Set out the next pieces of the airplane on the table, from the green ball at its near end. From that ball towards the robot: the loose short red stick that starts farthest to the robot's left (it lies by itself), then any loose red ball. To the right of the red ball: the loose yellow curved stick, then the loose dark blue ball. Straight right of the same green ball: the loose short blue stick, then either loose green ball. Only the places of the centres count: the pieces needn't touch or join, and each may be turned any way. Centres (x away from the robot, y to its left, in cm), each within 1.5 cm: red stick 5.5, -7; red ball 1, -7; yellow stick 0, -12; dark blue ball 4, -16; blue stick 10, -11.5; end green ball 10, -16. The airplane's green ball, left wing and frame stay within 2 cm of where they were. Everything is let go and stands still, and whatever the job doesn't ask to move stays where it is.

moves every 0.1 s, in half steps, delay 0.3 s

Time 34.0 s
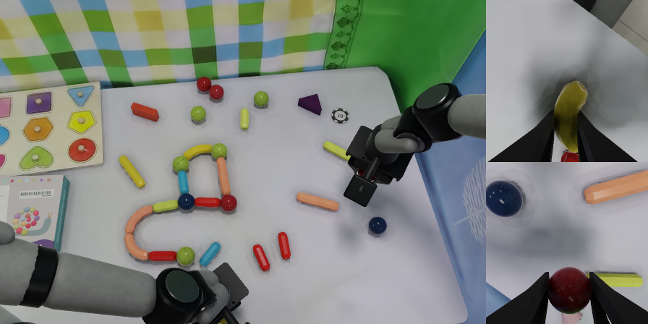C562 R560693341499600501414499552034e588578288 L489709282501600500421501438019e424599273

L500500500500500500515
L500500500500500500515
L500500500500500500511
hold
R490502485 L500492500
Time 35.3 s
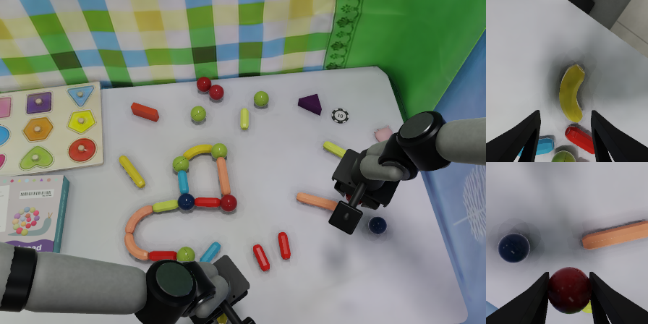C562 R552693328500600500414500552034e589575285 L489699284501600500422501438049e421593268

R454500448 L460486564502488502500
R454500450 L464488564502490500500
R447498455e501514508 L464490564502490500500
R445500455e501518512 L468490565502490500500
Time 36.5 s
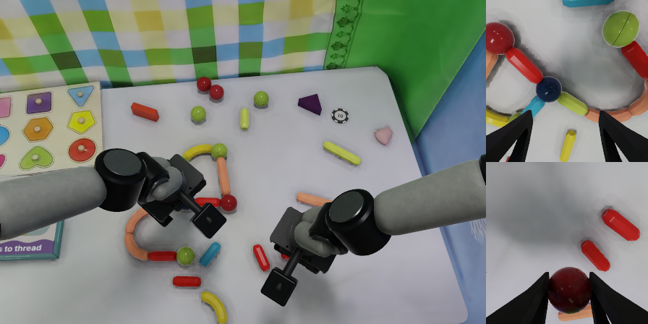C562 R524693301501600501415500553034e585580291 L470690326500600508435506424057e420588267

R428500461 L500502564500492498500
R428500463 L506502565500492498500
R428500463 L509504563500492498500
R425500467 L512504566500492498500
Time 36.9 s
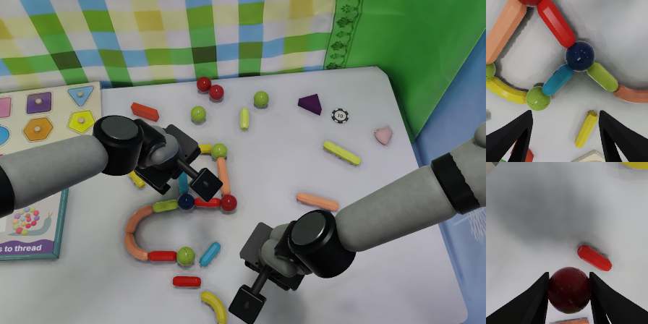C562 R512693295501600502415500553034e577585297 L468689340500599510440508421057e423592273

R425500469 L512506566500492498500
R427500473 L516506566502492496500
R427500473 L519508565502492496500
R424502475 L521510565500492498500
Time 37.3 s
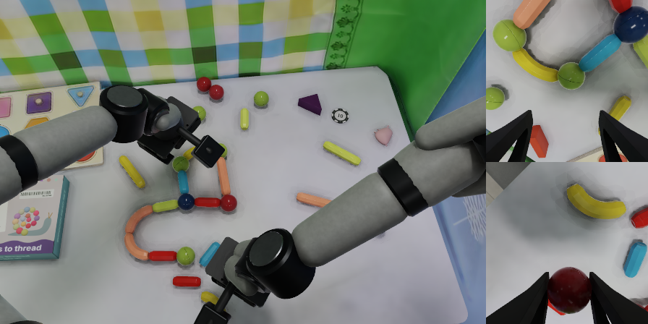C562 R499693289501600501415500552034e566592303 L468689355499599512445509417057e428596280

R424502479 L523510565500492498500
R426510479 L527510562502494498500
R428516479 L528512556502496498500
R446532478 L523512541500496498500
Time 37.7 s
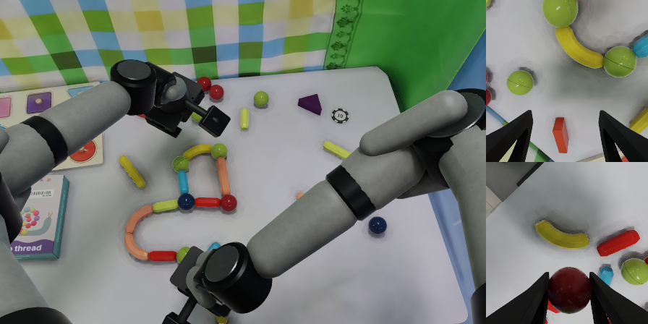C562 R486693285501600501415500552034e554599306 L470689369500599513451511414057e435602287

R462538477 L521510527
R476534483 L514508516
R485530488 L511506511
R486524496 L507504509
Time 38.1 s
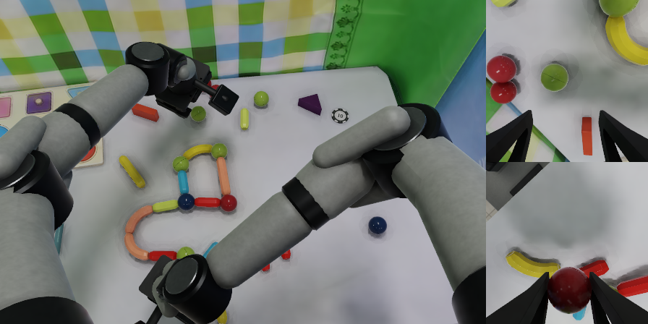C562 R475698283501600500415501552034e544606306 L473690380500599515455513412057e444607293

R490524497 L507504507
R490520497 L505502505
R489516495 L504504502
R489512495 L504504502
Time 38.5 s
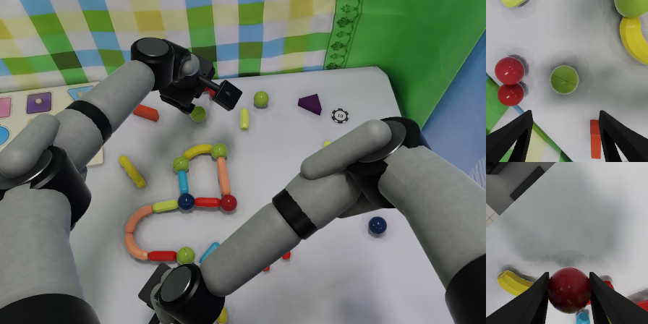C562 R474704281502600500415502553034e541611306 L474691383500599515455513412057e447608295

R491512495 L504504502
R488506497 L504502500
R492502499 L504502504
R494500503 L505504507
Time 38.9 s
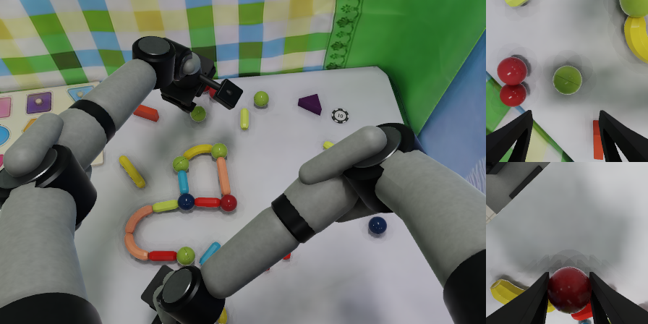C562 R475707281502600500415502553034e541613305 L475691384500599515455513412057e449609296

R497498506 L507504507
R495498505 L508504503
R493498505 L504502500
R490496503
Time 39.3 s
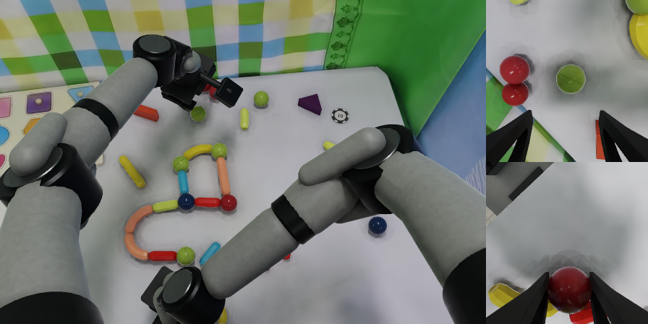C562 R474708281502600499415502552034e541614305 L474692385500599515455513412057e450609296

R490496503
R492498503
R494498501
R496498500
hold
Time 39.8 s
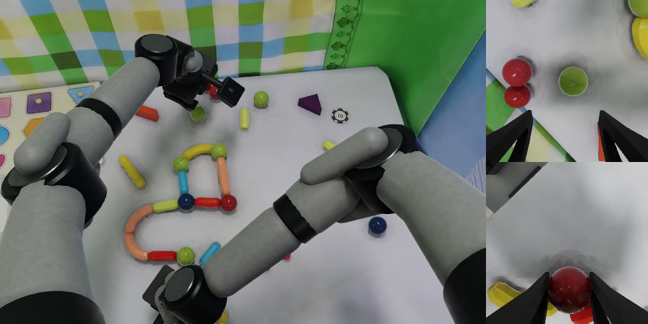C562 R475708282501600499415501552034e542614305 L475692385500599515454513412057e451609296

hold
R498500500500502502524 L505512491508504501500
R498500500500502500524 L506524483518510502500
R500500498500502500516 L503536488518510502500
L492542497514506502500
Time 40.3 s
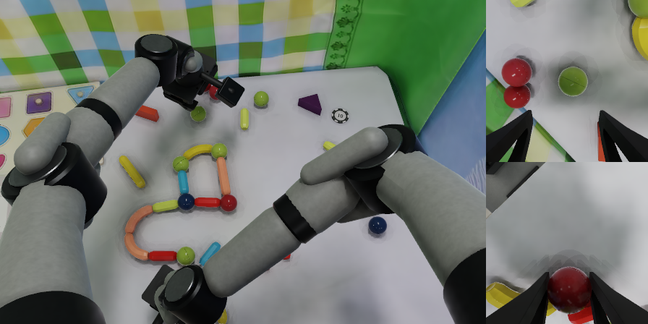C562 R474708282501600500415501552034e542614305 L475692385500599514454513412057e451609296

R502496498 L494538503510504501500
R500490498 L495532505
R500480500 L497524508
R502474504 L509516509
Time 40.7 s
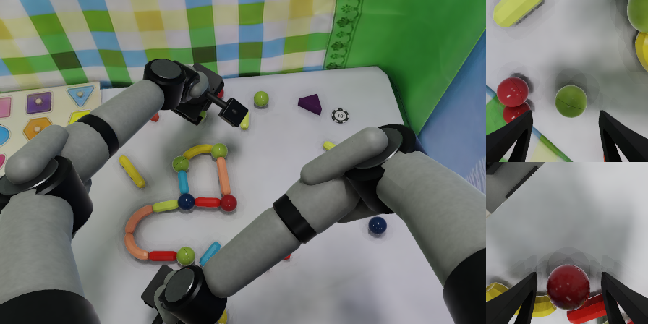C562 R474708282500600500415500552056e542614305 L477699383501597525447522418057e447612294

R507464509 L511512509
R515458508 L505512507
R536462518 L504510504
R555470527 L504506504
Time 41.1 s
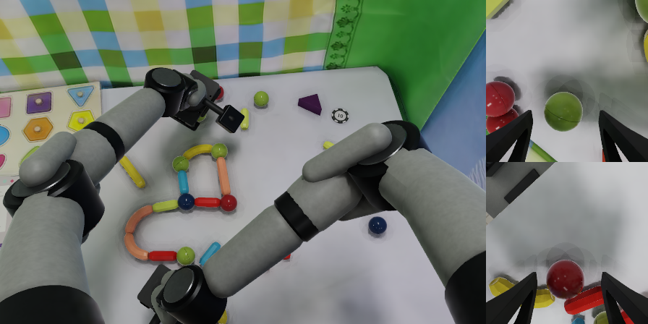C562 R473704281498600500414498552056e543611306 L476704384500597526448522418057e449615295

R571482533 L504502504502500498470
R569484532 L502500504502500498470
R569486532 L502500504502500498483
R571490533 L502498504502500500494
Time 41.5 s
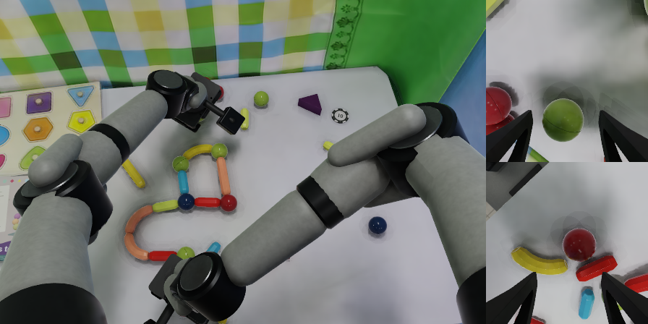C562 R479697283499600500415499552056e548605307 L476706384500597525448521418057e451616295

R571492533 L504498504502500500494
R569490532 L502498502502500500494
R569490532e551446474 L500494502502500500504
R569492532e548446469 L500488502
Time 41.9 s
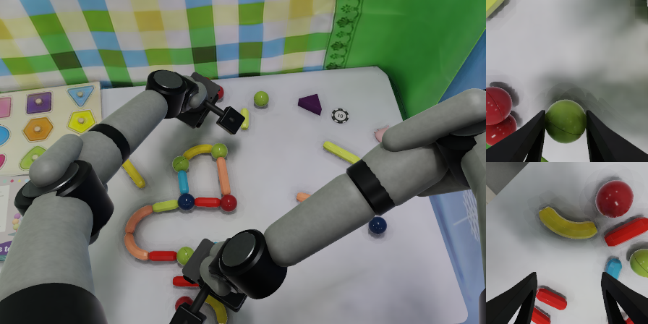C562 R492694289499600499415500553056e561597305 L476706384500597526448522418034e451617295

R567490532 L500484502
R567490530 L498482502
R569490532 L498472504
R569492532 L498468504
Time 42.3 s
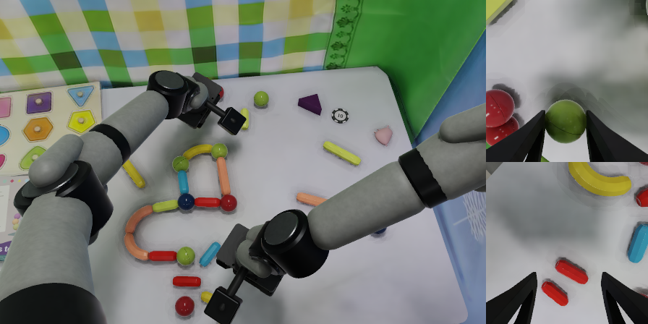C562 R506692295499600500415500552056e573586299 L477706384500597526447522418034e451616295

R569492532 L496466504
R568492534 L496464502
R568492536 L497448494
R568492534 L500434486
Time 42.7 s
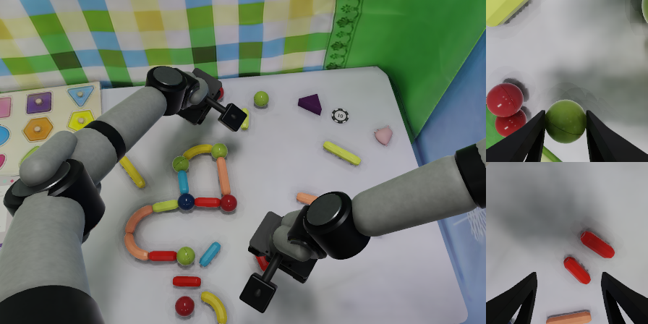C562 R519690299499600499415500552056e582579292 L477702384501596527447523418034e449614295

R571492533 L495452493
R570492535 L490478501
R570492535e537496458 L492498499
R569494532e537500460 L494500497
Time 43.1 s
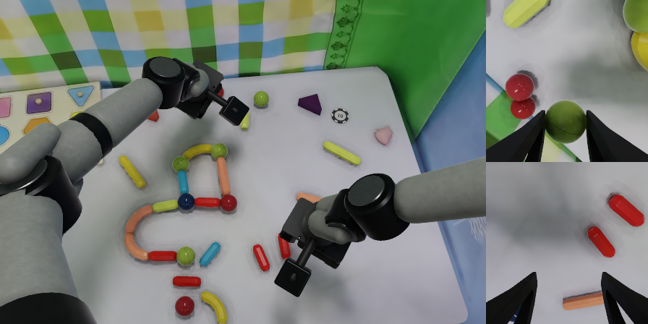C562 R532689305499600499415500552056e590574284 L478693383501596527447523419034e445609293

R571496529
R570498524
R569496526
R567494530
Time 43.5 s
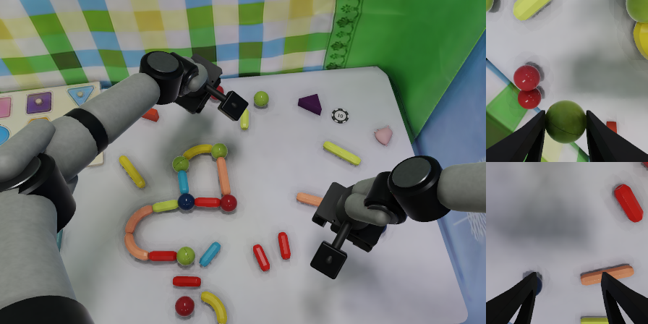C562 R545687311499600501415499552056e596572276 L478691383501596528447524419034e444608293

R542494523
R536498518e516508486
R536500516e518512488
R543506513
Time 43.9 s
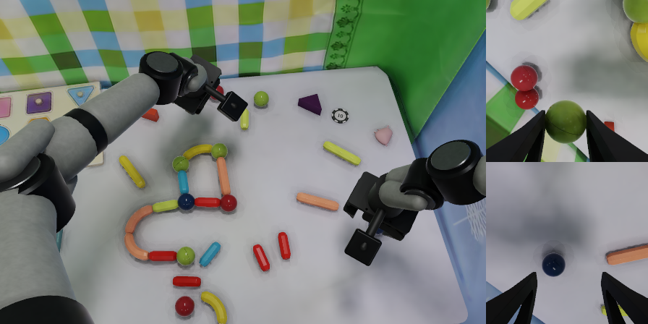C562 R557687315500600499415500552056e599572272 L477691383500596527447523418034e444608293

R532508502
R514514502
R510522499
R510524499
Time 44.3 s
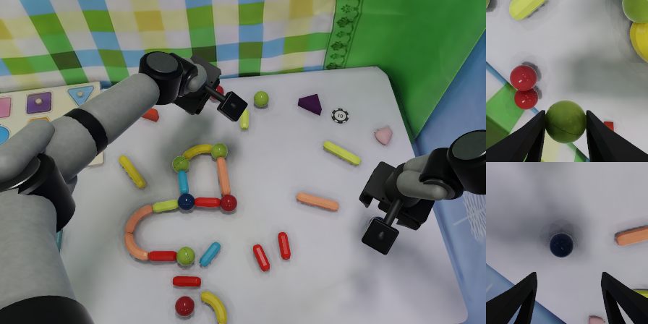C562 R564686319499600501415499553056e601573269 L477691383500596527447523418034e444608293

R504518500
R504516500
R504516500
R504516500
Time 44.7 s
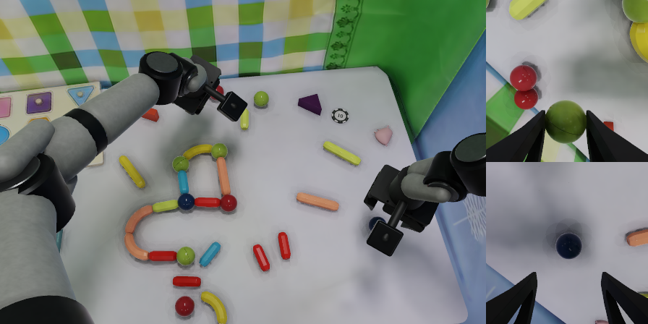C562 R566689319499600501415499553056e601574270 L477691383500596527447523418034e444608293

R504514502
R504512502
R502508502
R500506500
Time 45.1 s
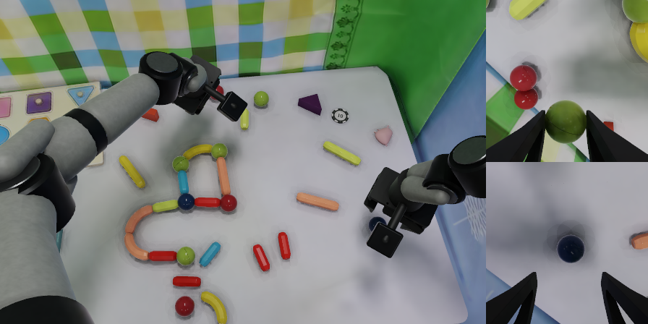C562 R567692319499600500415499553056e601575271 L477691383500596527447523418034e444608293

R500504502
hold
hold
hold
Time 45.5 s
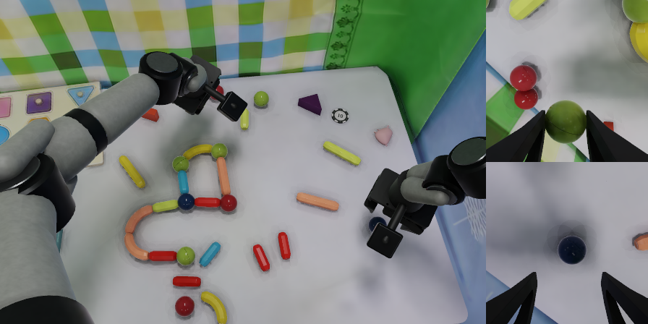C562 R567693319500600500415500553056e601576272 L477691383500596527447523418034e444608293

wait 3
R498516504 L506500483498500500500
R497534506 L510500463496502500500
R496546502 L517498446494504499500
R496548500 L517490444496502500500
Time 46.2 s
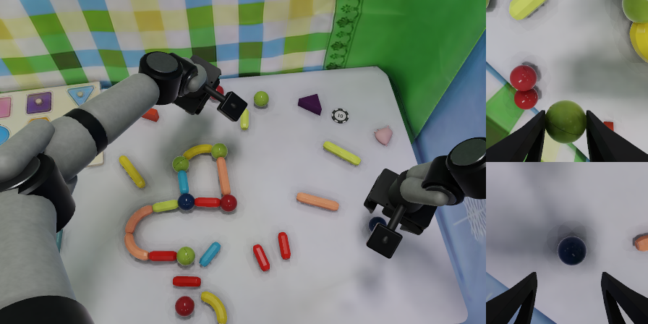C562 R567693319499600500415500553056e601576272 L477691383500596527447523418034e444608293

R496540500 L515490439496502502500
R498532498 L515492437494502501500
R498524498 L517492440
R500520500 L517492440496502500500
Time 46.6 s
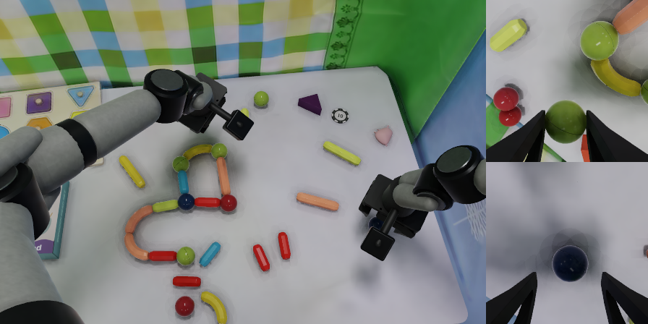C562 R567702320500600500415500553056e600581278 L481693370501598522446519418034e438605289

R498514502 L517492438494504499500
R498512502 L517492440
R500506500500498500471 L517492440496502502500
R500504500500498500471 L521494438494502499500
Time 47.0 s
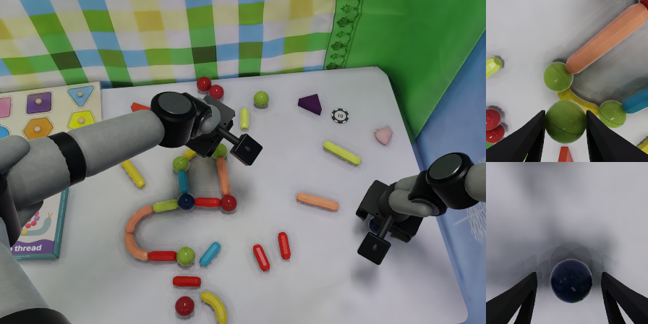C562 R567707320500600500415500553056e599584281 L485692356501599517445515418034e433602285

R500500500500500500483 L521492440496502500500
R500500500500500500494 L519492440496504502500
R498500498498500500494 L519494438496504500500
R498500498498500500494 L519494438496502500500
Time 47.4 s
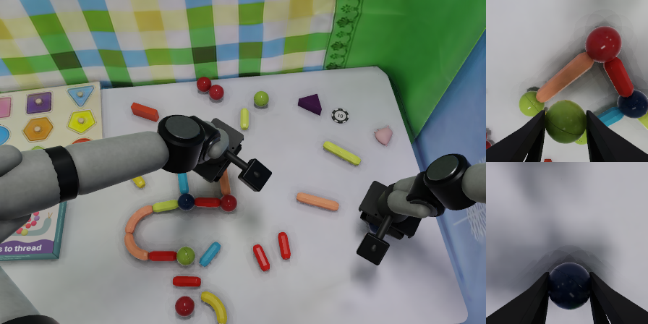C562 R567708321500600500415500553034e599585281 L488692344501599513444511418034e431599283

R500486500500500500504 L519494438494502499500
R500472500 L521494438494502499500
R500448500 L521494440496502500500
R506428503 L521496438496504500500
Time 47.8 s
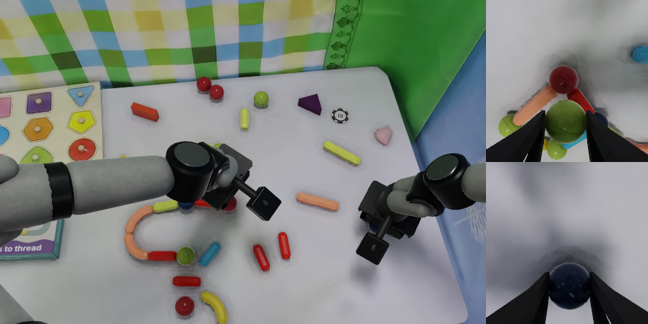C562 R566708321500600500415500553034e599585281 L492692328500600508443507418034e429597280

R498434500 L521504440496504500500
R491448493 L521510442496504498500
R493474489 L519530456496502498500
R503488494 L517538474
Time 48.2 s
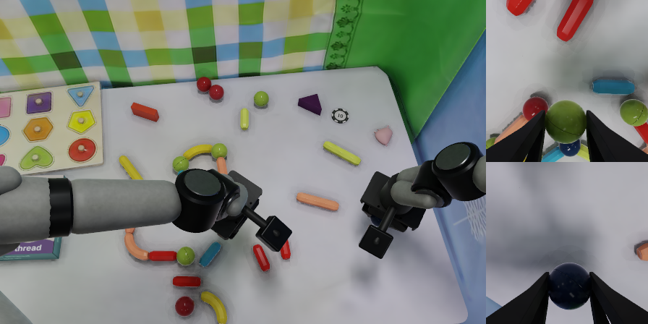C562 R565698322499600501415498552034e600580277 L496692315500600503441502419034e428596279

R507496495 L514536482498502498500
R504498496 L508532497
R504498496 L507528507
R505498495 L508528503
